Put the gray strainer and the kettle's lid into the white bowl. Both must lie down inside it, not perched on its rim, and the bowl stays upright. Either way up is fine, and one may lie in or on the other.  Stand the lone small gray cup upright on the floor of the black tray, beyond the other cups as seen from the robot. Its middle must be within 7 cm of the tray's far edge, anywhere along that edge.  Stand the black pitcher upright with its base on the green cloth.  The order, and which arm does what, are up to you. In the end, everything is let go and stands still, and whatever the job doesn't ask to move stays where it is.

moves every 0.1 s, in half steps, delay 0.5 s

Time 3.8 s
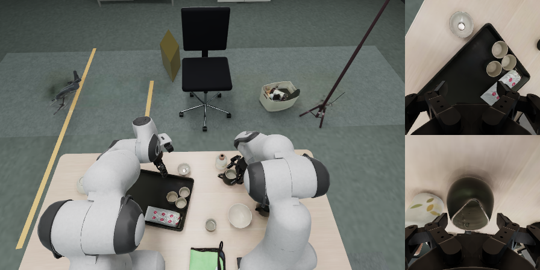C555 R538788386444582489518499402084e558646318 L453762382512598486563481424085e441637290

R504506506502502498460 L535558558496474494500
R504506504502502498460 L524534537498484496500
R504506504502502498460 L517514523498492498500
R504506502502500498460 L513506515500494498500
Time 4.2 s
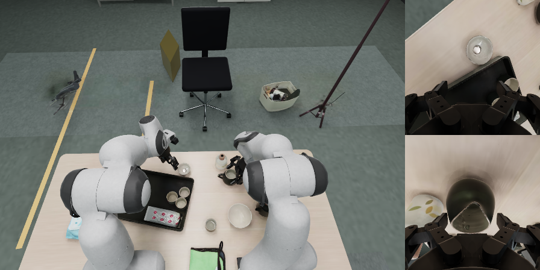C555 R538789386444582489518499402084e557646319 L462779397523596485580472446085e440645311

R504506500502500498460 L512504509
R504506500502500498460 L512506505
R504506500 L510508504
R504506500 L506508504
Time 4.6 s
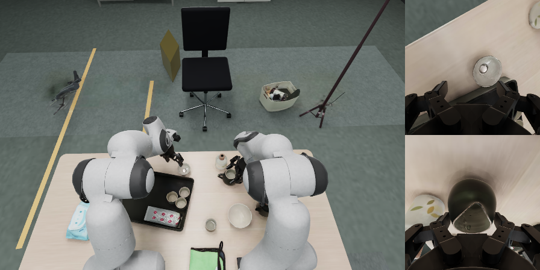C555 R538789386444582489518499402074e557646319 L465785403527595485584470455085e440651320

R504506500 L502506504
R504506500 L500504502
R504506500
R504506500
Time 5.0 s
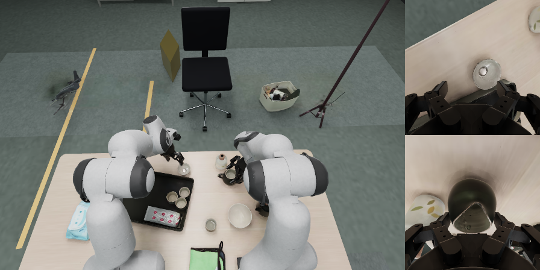C555 R538789386444582490518499402074e558646319 L466785403527595486584469456085e440651320

R504506500
R504506500
R504506500
R504506500
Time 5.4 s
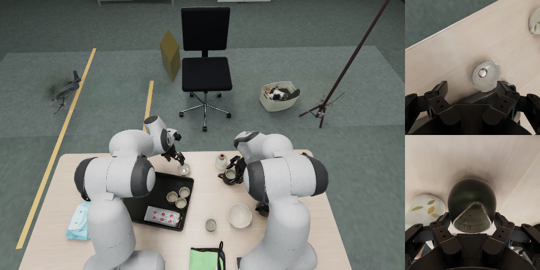C555 R538789386444582490518499402074e558646318 L466786404528595486585469457085e440652321

R504506500
R504506500
R504478500
R504452500
R500406490502496498490
R497362478500492498490
R481352431498474500490
R469360384498456502490
R460402338496442502490
R453440314496432500490
R449468303496426500490
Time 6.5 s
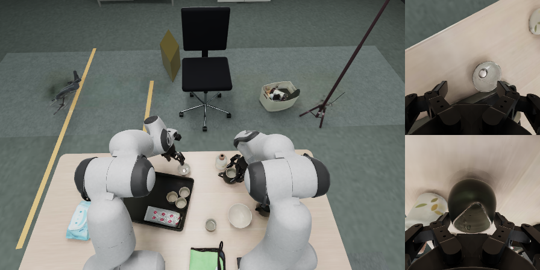C555 R538784388446584489520501402074e559644314 L466786404528595486585469457085e440652321

R451480303498422500490
R455482306498422500490
R461482310500422500490
R463480312500422500490 L504512494500500500460
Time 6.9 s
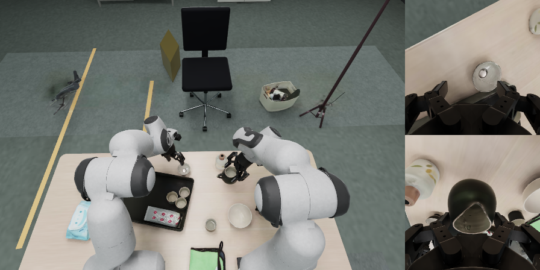C555 R533769373450583476545501411074e562637300 L466786404528595486585469457085e440652321

R467478314502420500490 L508528490500500500460
R469480316502420500490 L513538489500500500460
R471480316502420498490 L515544489500500500460
R473482318502420498490 L514542493500500500468
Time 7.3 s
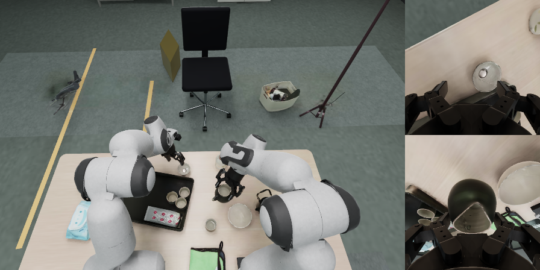C555 R524769347464583457576500435074e563635288 L466786404528595486585469457085e440652321

R476484323502420498490 L512540497500500500477
R480486327504420498490 L510532498500500500486
R480488329504420498490 L508528500500502500494
R482510341502428500490 L508524500
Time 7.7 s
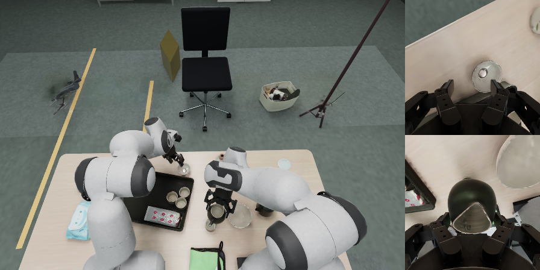C555 R516768322483582446596501471074e563634278 L467789402527595486585469457055e440652322

R483532355500434500490 L508522500
R495552402500454500490 L506520502
R503568444500472498490 L506516502
R511554478498488498490 L504514502500500498468
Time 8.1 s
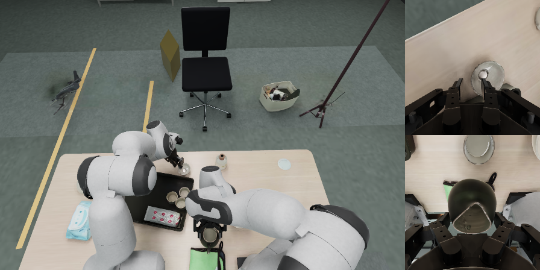C555 R509768297507583444599500513074e565634270 L468792402527595486585470457032e441654323

R512536493 L504514502500500498468
R510518496 L504514502500502498472
R508504498 L504512502500502500481
R506498500 L504508502500502500489
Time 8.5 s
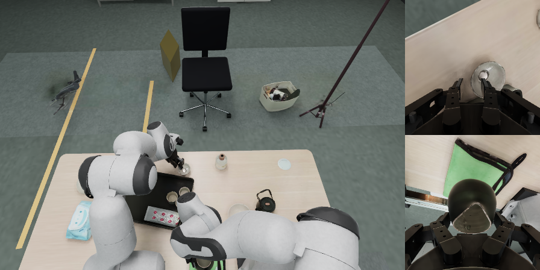C555 R505773279522584450591500541074e563634268 L468794401527595486585470457032e441654324

R506496500 L500508502500502500494
R506496500 L498510502498500500495
R506496500 L498510502498500500495
R506496500 L498510502
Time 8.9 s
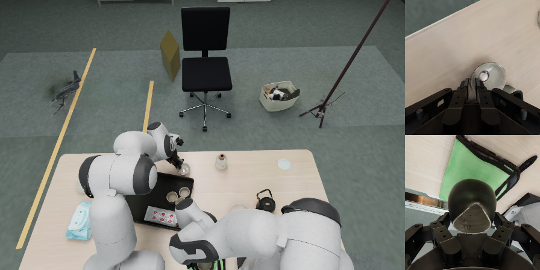C555 R506778278524583449590500543074e558634272 L469794401528595486585469457006e441655324

R506496498 L498510502
R506496496 L498510502
R506496496 L498510502
R506496496 L498510502
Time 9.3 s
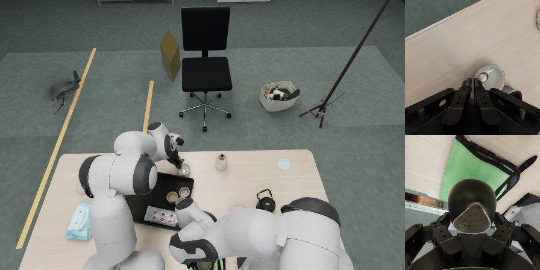C555 R506778278523583449591500542074e558634272 L469794402528595486585469457005e441654324

R504498498 L498510502
L498510502
L498510502
L498510502
L498510502
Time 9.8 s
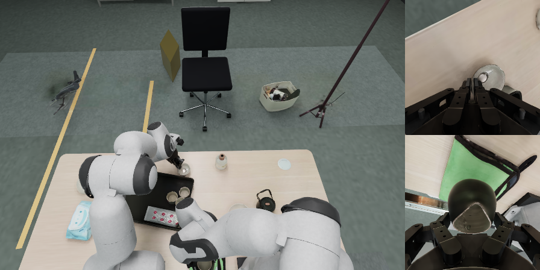C555 R506778278524583449591500542074e558634272 L469794402528595486585469457005e441654324

L498510502
L498510502
R500516502 L498510502
R500534502 L498510502
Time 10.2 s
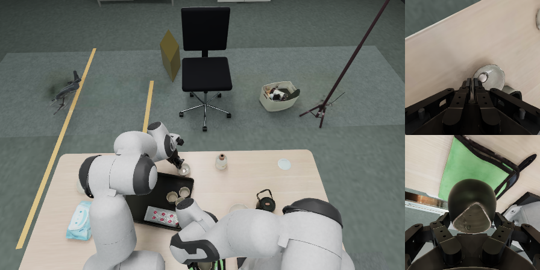C555 R506777278524583449591500543074e559634272 L469794402528595486585469457005e441654324

R500542502 L498510502
R498550502 L498510502
R496548500 L498510502
R492542500 L498510502
R490536498 L498510502
R488530497 L498510502
R486524497 L498512502
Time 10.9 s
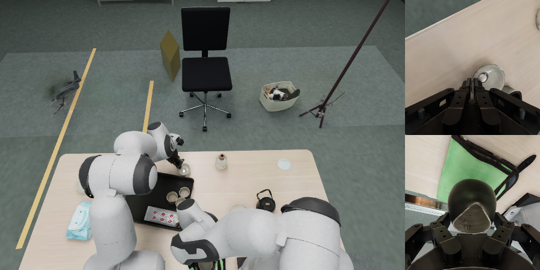C555 R507780278524583450591500542074e557634273 L469794402528595486585469457005e441654324

R486518499 L498512502
R484516499500500502514 L498510502
R484514499500500502510 L498512502
R484514499500500502510 L498512502
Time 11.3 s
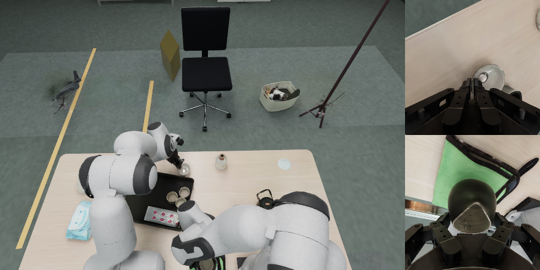C555 R508784278525583450590499543074e553634276 L469794402528595486585469457005e441654324

R486512497498500502506 L498510502
R490510498 L498512502
R494508498 L498512502
R498504500 L498512502
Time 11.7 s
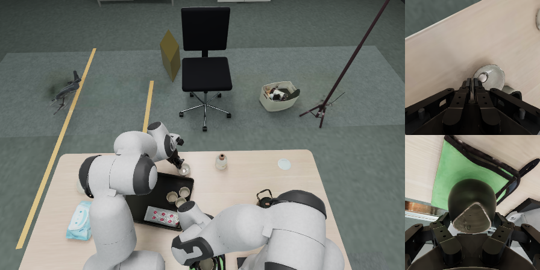C555 R508785278525583450590499543079e552634277 L469794402528595486585469457005e441654324

L498512502
L498512502
L498512502
L498512502
